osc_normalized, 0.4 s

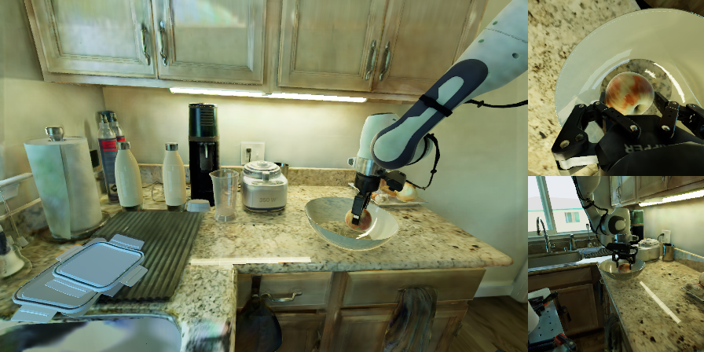R 550 105 83, 1 0 -100, -50 87 -1, 80. Camera 89 679 439, 86 -39 -32, -40 -92 5

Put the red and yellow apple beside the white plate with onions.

[0.007, -0.513, 0.296, -0.003, 0.003, 0.003, 0.03]
